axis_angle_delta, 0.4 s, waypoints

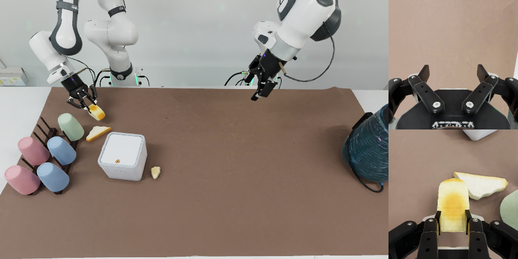R 344 -469 72, 39 48 -79, 77 -64 -1, 31. L 451 175 289, 3 -34 -94, -100 -8 0, 87. Camera 1057 -55 879, -59 4 -80, 2 100 3

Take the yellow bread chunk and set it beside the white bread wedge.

right position: 0.2 0.3 -0.4; rotation: -0.14 -0.18 0.97 1.0; gripper: 0.0
left position: 0.0 0.0 0.0; rotation: -0.35 0.25 0.90 0.1; gripper: 8.7
